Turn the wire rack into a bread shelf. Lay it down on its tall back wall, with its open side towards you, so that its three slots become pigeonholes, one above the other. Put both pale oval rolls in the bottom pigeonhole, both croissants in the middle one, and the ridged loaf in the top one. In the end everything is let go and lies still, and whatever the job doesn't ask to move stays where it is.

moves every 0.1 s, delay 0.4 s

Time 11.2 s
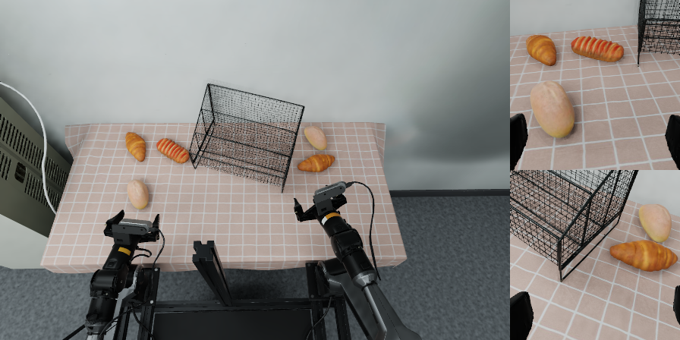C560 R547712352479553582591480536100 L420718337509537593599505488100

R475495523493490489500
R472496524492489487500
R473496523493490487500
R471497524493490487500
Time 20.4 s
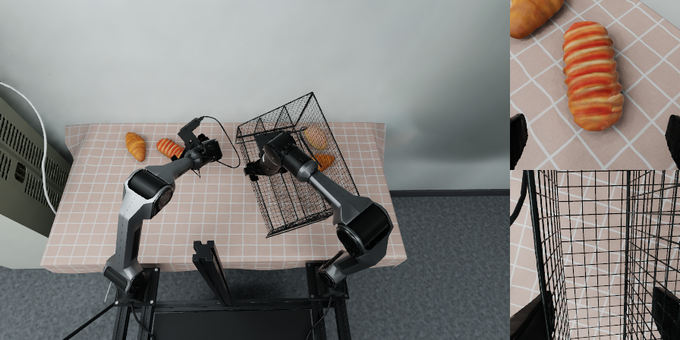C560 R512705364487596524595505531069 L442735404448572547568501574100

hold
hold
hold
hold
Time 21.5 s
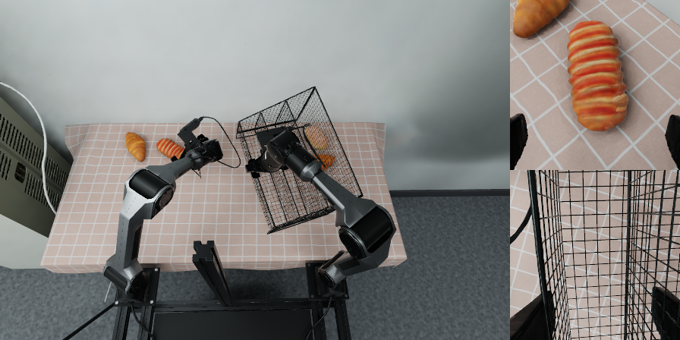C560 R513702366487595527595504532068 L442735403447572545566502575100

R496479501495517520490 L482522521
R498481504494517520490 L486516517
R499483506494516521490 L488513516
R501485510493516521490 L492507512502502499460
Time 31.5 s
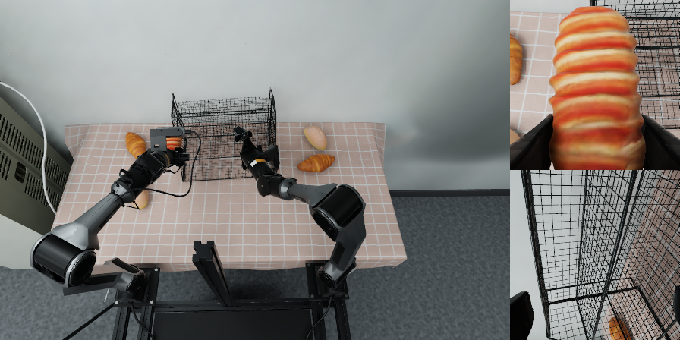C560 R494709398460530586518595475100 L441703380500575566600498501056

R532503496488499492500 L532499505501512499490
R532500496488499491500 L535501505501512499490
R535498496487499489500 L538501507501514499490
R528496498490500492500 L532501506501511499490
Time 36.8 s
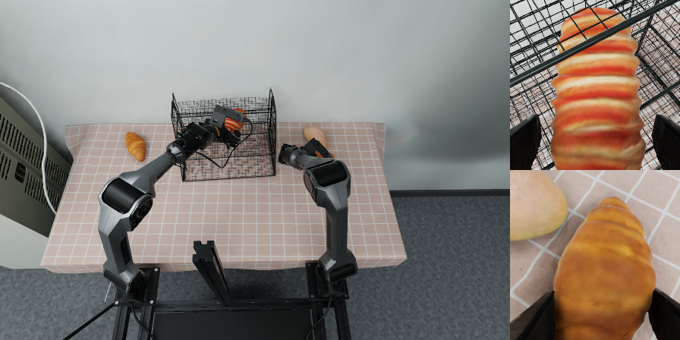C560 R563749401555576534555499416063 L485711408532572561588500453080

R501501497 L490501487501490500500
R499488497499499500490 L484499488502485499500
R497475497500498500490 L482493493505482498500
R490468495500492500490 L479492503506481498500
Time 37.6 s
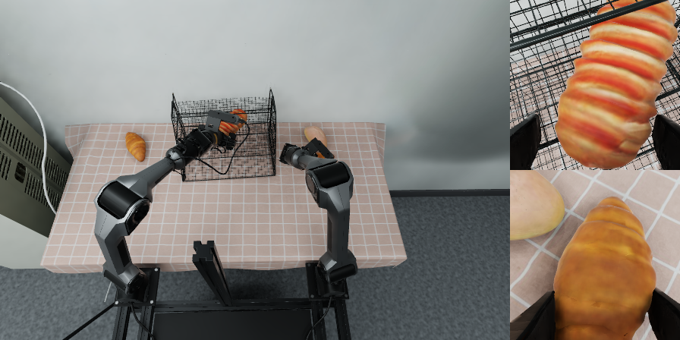C560 R564747399553577535556499417063 L478712406520572567596501471080

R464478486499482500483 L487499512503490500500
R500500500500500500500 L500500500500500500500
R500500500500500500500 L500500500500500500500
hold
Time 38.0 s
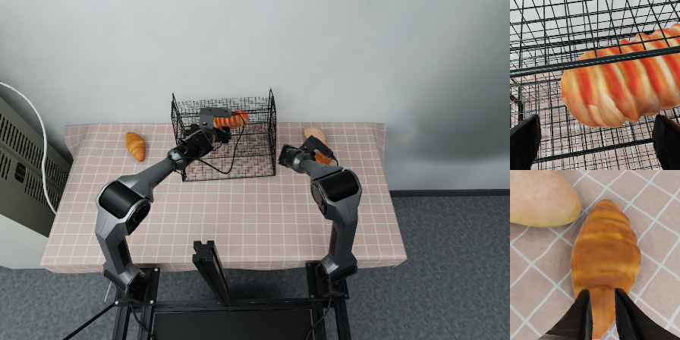C560 R558738395548577542567498426009 L471711411506568573600501491080

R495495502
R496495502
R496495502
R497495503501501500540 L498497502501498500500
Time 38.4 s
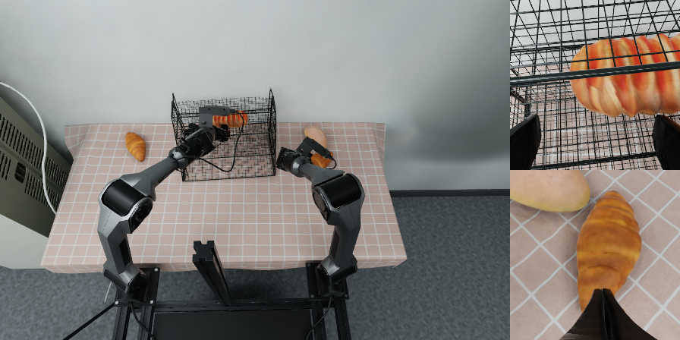C560 R555736393546578543572497430000 L469711412503567574600501495080

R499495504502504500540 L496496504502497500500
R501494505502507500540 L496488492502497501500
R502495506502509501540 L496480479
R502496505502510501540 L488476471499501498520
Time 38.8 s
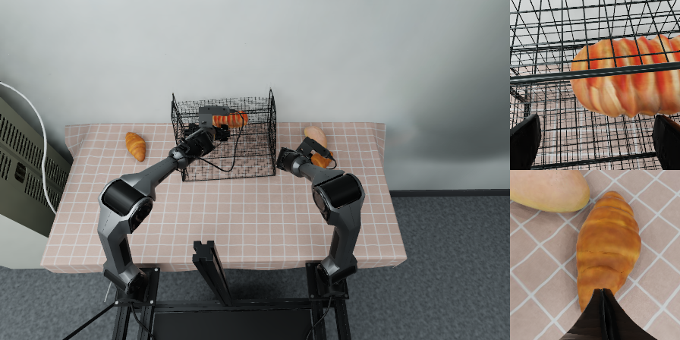C560 R555736393546578543572497430006 L469711412503567574600500496080

R502497504501509501537 L482474467497504495520
R502497504501508500520 L483480473496505495510
R504501505501506500506 L476490481496504494500
R506504506501506500500 L468497487497504494500
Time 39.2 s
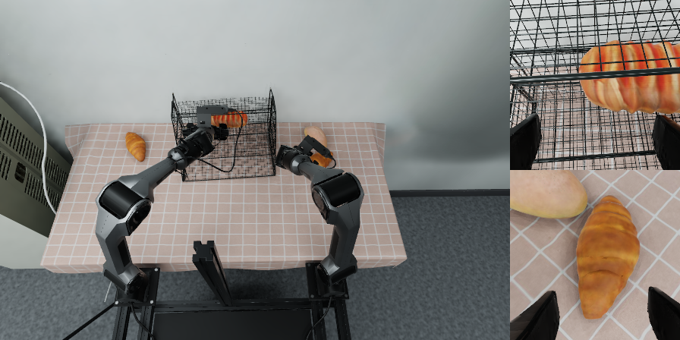C560 R555735394548577542568498427071 L467707410500566575600501499085

R508506507501505500500 L461500489497504493500
R511511511501504500500 L460502491499502493500
R514516514502502500500 L461504492501501493500
R515519517 L462505493502500494500
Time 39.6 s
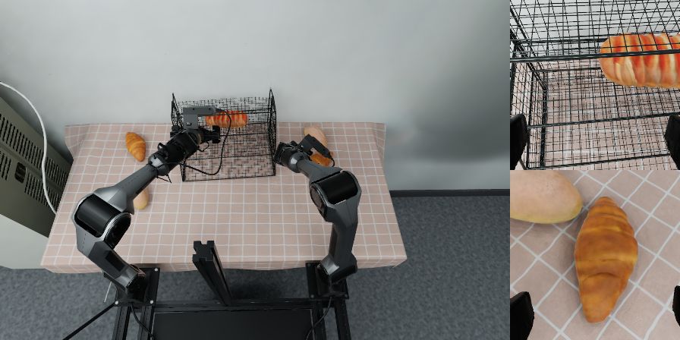C560 R556736394550577539563498422099 L460701401506569572600495496099

R509512514 L475502496502500496500
R507510511 L476503497504499497500
R507510510 L471507497505497497500
R509513511 L463510497505496497500
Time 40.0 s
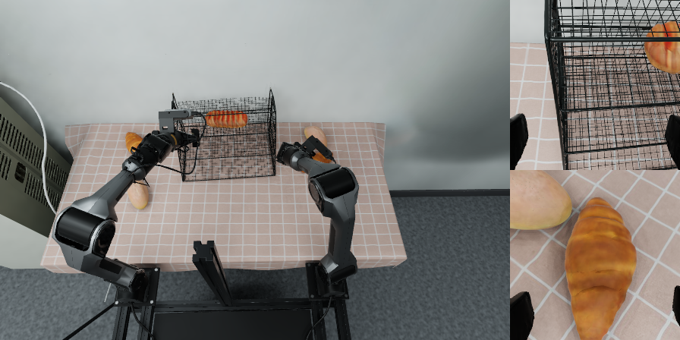C560 R560740396552577537560498420099 L446703398512571570599488496099

R509512510 L462513499506494498500
R507509510 L463515502507493500500
R505507510 L463516503508492501500
R504504508 L463518506509491503500
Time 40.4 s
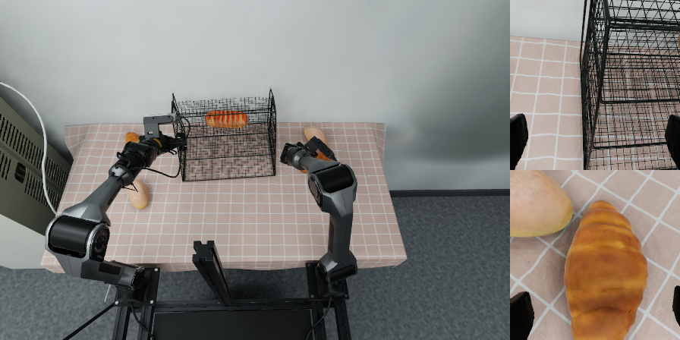C560 R563745399551577537560498420099 L436706397512569571599484498099

R502502508 L464523509509490505500
R501500508 L464527510509490506500
R500499507502501500460 L466529513508487506500
R500498507502501500460 L468529515508485506500
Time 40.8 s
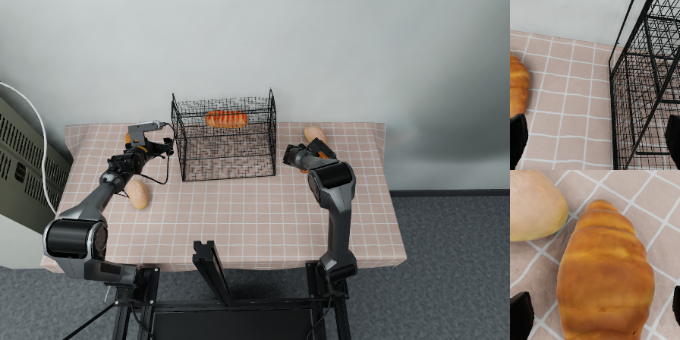C560 R566749400552577537560498420099 L423712396506565576599484505099

R500498507502501500460 L472525514507486506500
R500498506502501500460 L473524512504483506500
R500497506502500500460 L475525513503480506500
R500498504501500500460 L478523512501479507500
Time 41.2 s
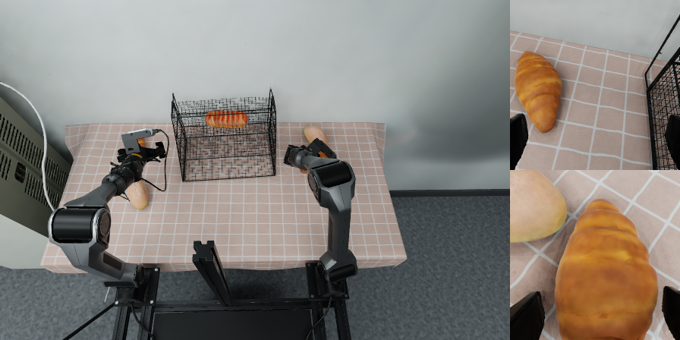C560 R566750401552577537560498420074 L413721400494558581598489515099

R500498503501500500460 L480519510500479507500
R499485500500499500490 L485511506500484506500
R497472498500498500490 L489508504500488505500
R488465492500494499490 L494503502500493503500
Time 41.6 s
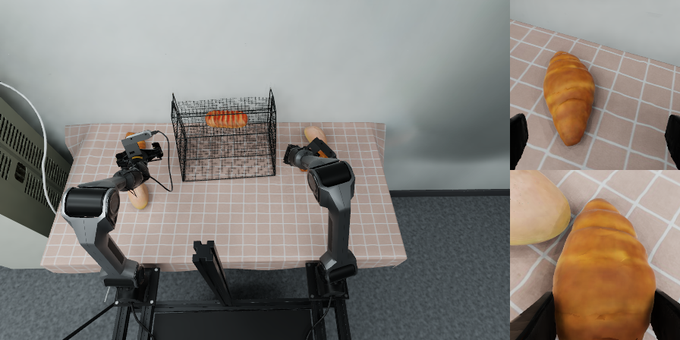C560 R566749402551577537560499420063 L404730405475554580594494534099

R479464486500490498490 L497501500500496502500
R473469481499488498490
R468477477498486498490
R466482475497486499490
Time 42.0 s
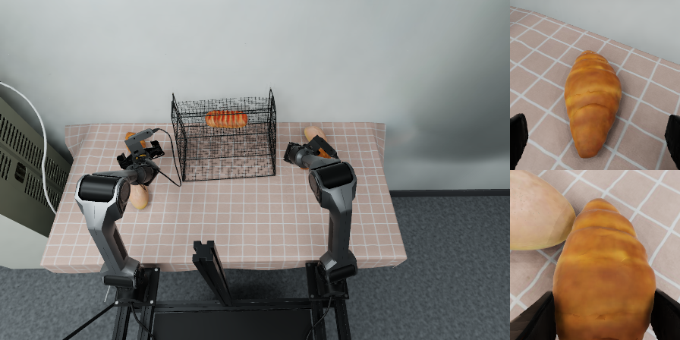C560 R565745402551577539561500421063 L399735407459553574587499549099

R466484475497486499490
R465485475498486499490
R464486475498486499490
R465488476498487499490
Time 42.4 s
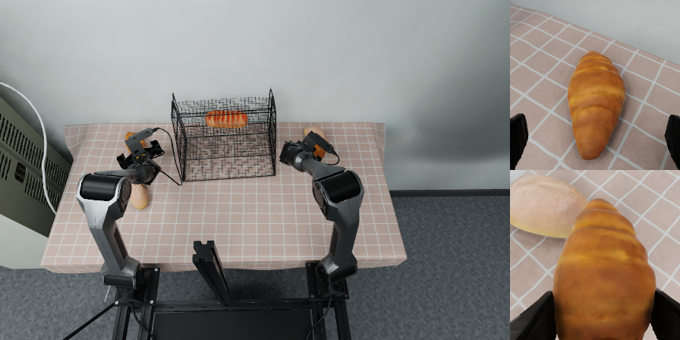C560 R557734398546576547571501429063 L399735407457552574586499551099

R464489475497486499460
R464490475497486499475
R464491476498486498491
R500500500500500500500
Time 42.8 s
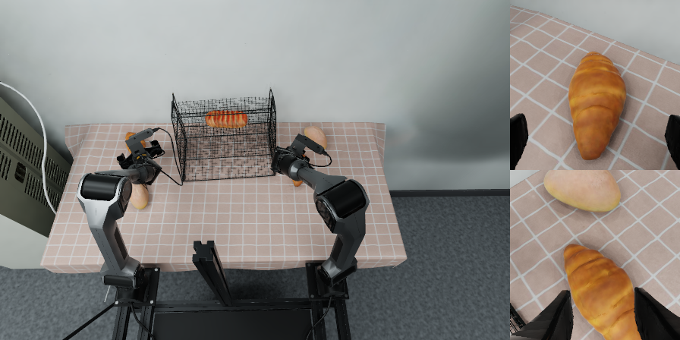C560 R545728392538576553581501441035 L399735407456552573586500552099

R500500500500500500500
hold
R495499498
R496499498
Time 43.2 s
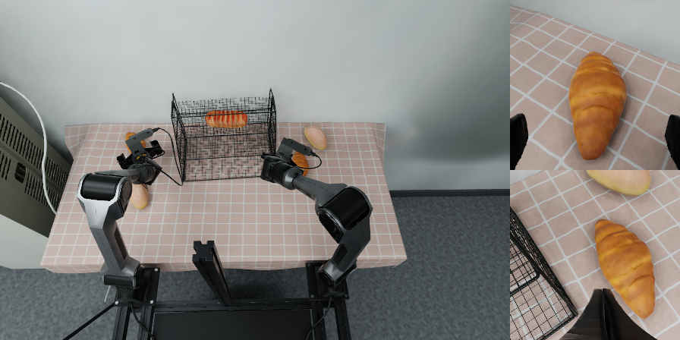C560 R533724387530576558588501453000 L399735407456552573586500552099

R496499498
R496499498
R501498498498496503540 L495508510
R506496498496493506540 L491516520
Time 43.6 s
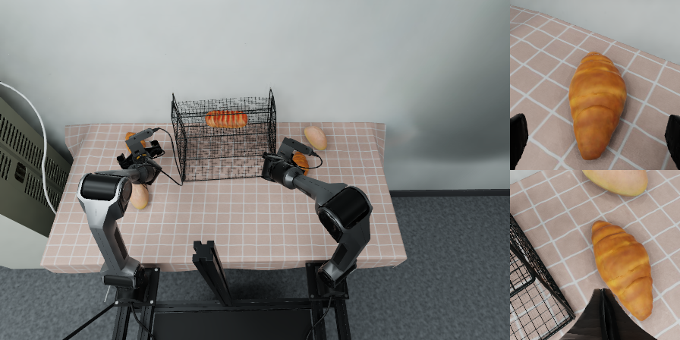C560 R535725387531576557587500451000 L399735407456552573586500552099

R511495498495490508540 L487523527500500501500
R515497497494489509540 L483526529500499500500
R511500496496491506540 L487518520
R510501496497490507536 L489515517
R512501495498489508520 L489515516
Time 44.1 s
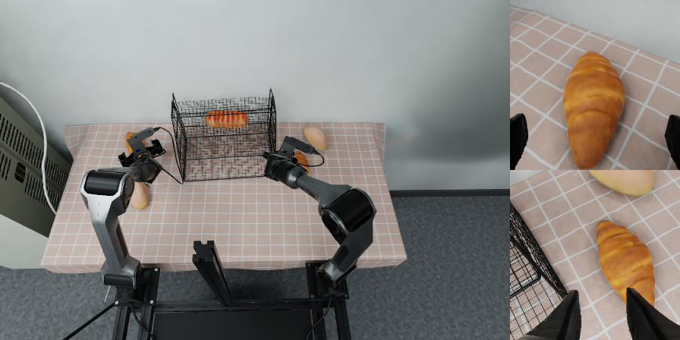C560 R535723387526578557589503456039 L398739411456552573586501551099

R514501495500487509507 L489515516
R513501494502487509500 L490515514
R512504493506487508500 L494510509499500499460
R511506493509487507500 L497505504499500499460
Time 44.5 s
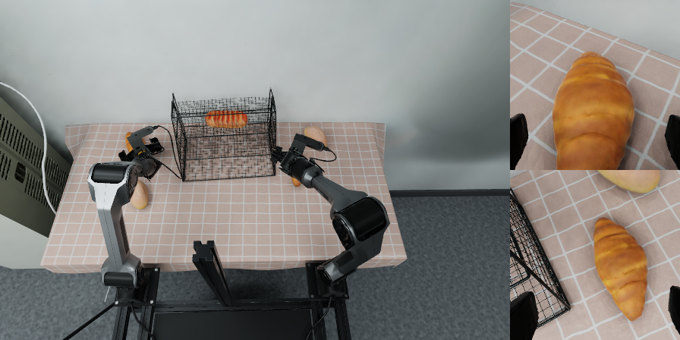C560 R540722387514582555593508464096 L394745418455552573585501552099

R510510494512488504500 L499501501499501499460
R510512495514489502500 L498501500499500499460
R509512496515491499500 L498501500499500499460
R509512497516493497500 L498501500499500499460
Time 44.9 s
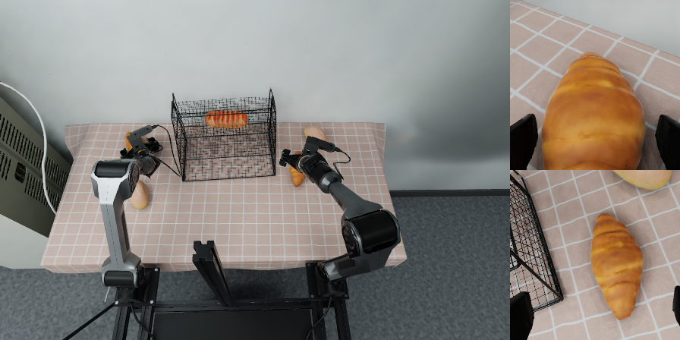C560 R545723384499582557596518477099 L391750422454551573585501552075

R504510498516494496500 L500487497500500499460
R500509497517495496500 L503473494
R497508497515497495500 L510466486501502500490
R495507496513500495500 L517464478
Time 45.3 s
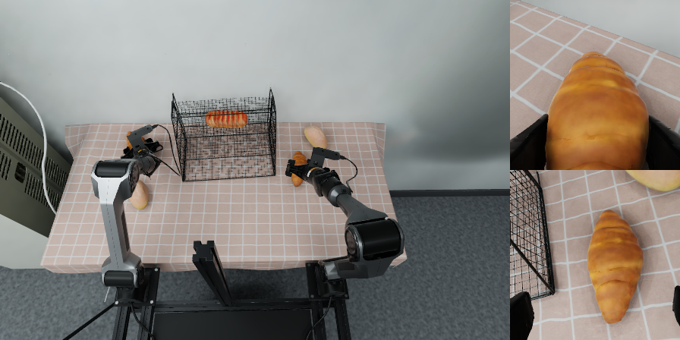C560 R548728382489574566597522491099 L391750422455552573585501552063

R494505496511501495500 L522468474501503501490
R496505497508504494500 L527473471500504501490
R499505497506506492500 L527475470500504501490
R501505497505507491500 L526476469501503501490
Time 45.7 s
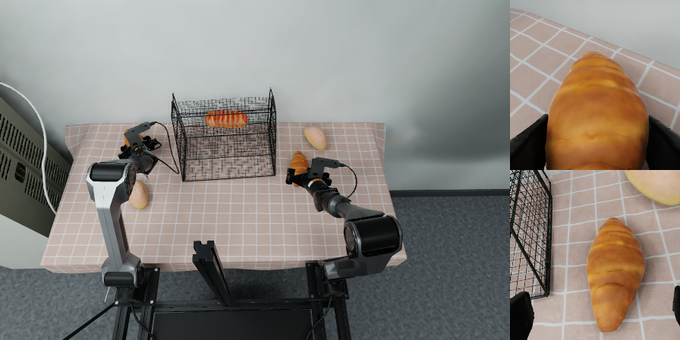C560 R547732381487563577598520501099 L392743420455552573586501552063

R505506497504509491500 L526477468502503501490
R506506497503508491500 L526478468502503502490
R507506497503508490500 L526479468502503502490
R507504498502507491500 L526481467502503501490
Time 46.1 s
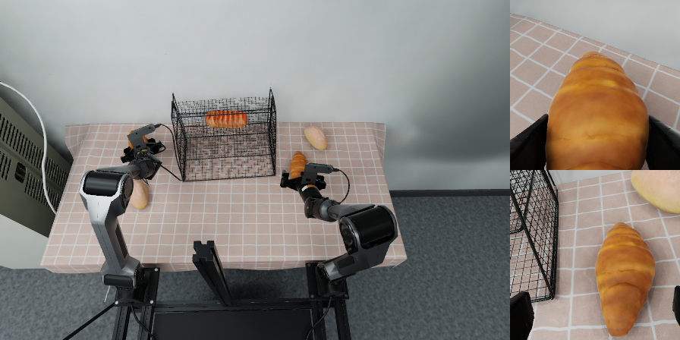C560 R544733380492556582599514500099 L401735411459553574588501548063

R507502499502506492500 L526482467502503501490
R507500501502505494500 L526483467503503501490
R505499502502504496500 L527484467503504501490
R504498502502503497500 L528485467503504501490
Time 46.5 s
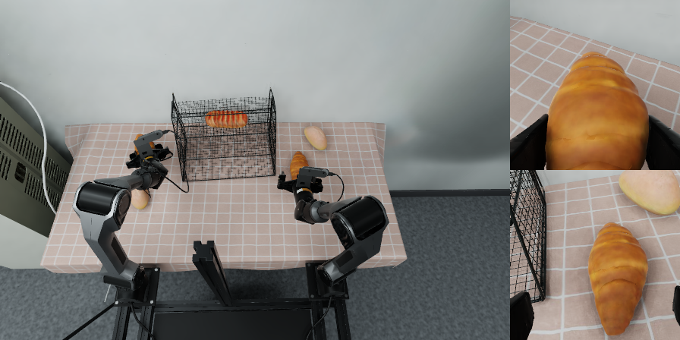C560 R544735379503554584600506493099 L410728401462552577590501544063

R504498501502502497500 L528486468502505501490
R504498501502501498500 L529488470502505501490
R504498501 L530489472502506501490
R503499500 L532490473502506501490
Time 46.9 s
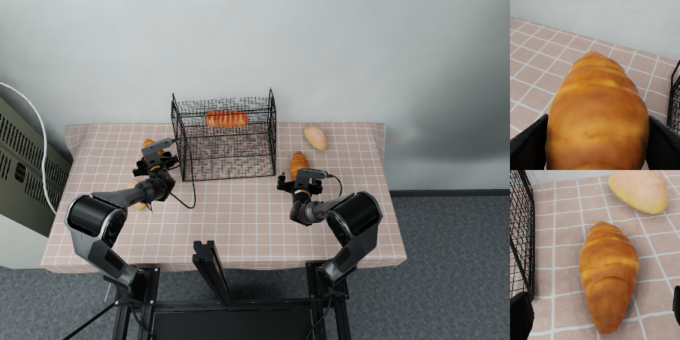C560 R545736379509554584599502489099 L421723391466550580592500539063

L534493477501506500490
L536495480501507500490
L537496483500507500490
L540497490500508500490
